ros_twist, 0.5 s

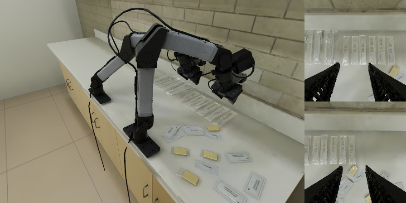R 367 -378 156, 50 0 -86, 0 -100 0, 55. L 379 -160 156, 51 1 -86, -1 -100 -1, 69. Camera -274 -681 562, 50 66 -56, 80 -60 0

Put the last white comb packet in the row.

finished: true
